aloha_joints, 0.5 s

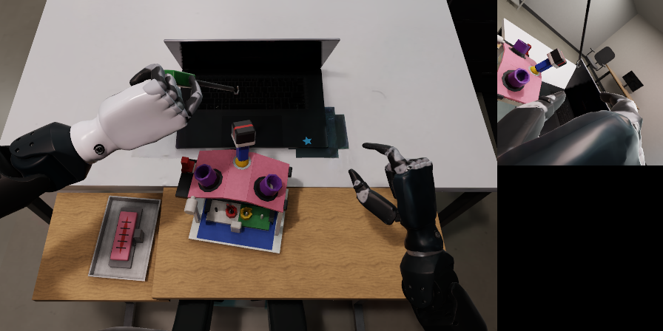R joints -25 -38 21 -22 -16 12 -17, 457 -165 309, 55 83 -10, 59 -30 75, 40, tips 10 89 164, 11 149 178, -5 101 117, -19 108 113, -38 117 110. L joints -85 63 -76 -13 68 9 14, 508 111 416, 96 -23 -19, -18 -96 24, 19, tips 11 105 158, 11 151 161, 26 112 111, 34 109 111, 57 108 108. Camera 133 -19 880, 47 4 -88, 9 -100 0
[-1.477, 1.104, -1.320, -0.232, 1.185, 0.156, 0.236, 0.30, 0.011, 0.105, 0.158, 0.011, 0.151, 0.161, 0.026, 0.112, 0.111, 0.034, 0.109, 0.111, 0.057, 0.108, 0.108, -0.435, -0.670, 0.360, -0.386, -0.282, 0.209, -0.302, 0.62, 0.010, 0.089, 0.164, 0.011, 0.149, 0.178, -0.005, 0.101, 0.117, -0.019, 0.108, 0.113, -0.038, 0.117, 0.110]

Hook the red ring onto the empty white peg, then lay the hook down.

[-1.332, 0.986, -1.289, -0.209, 1.465, 0.341, 0.315, 0.00, 0.011, 0.104, 0.158, 0.011, 0.150, 0.161, 0.026, 0.112, 0.111, 0.034, 0.109, 0.111, 0.057, 0.108, 0.108, -0.617, -0.598, 0.477, -0.450, -0.490, 0.307, -0.175, 0.61, 0.010, 0.089, 0.164, 0.011, 0.149, 0.178, -0.005, 0.101, 0.117, -0.019, 0.108, 0.113, -0.038, 0.117, 0.110]
